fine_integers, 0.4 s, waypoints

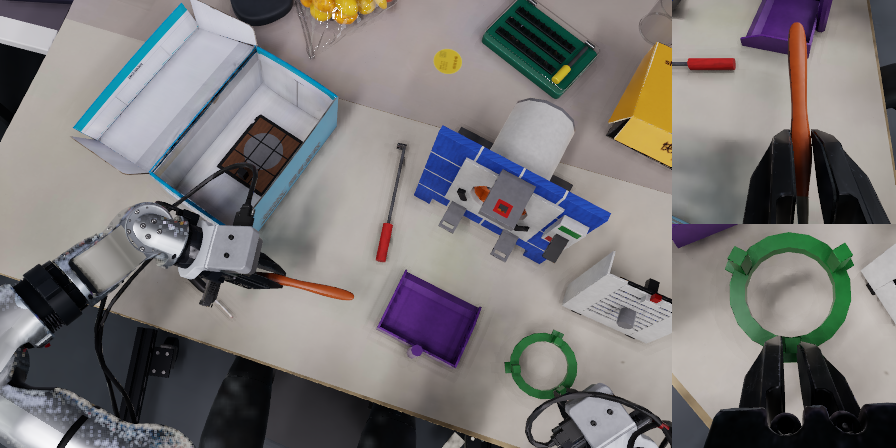R 245 -247 64, 48 45 -76, 81 -55 19, 9. L 237 133 93, 13 -78 -61, -99 -16 0, 12. Camera 140 12 807, 25 11 -96, 39 -92 0
24547,-24692,6421,-24329,-13928,-10149,859,23685,13296,9308,18274,-15525,9028,1178

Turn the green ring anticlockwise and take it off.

21999,-28400,4827,-24152,-13320,-8009,0,23684,13309,9311,18285,-15524,9022,0
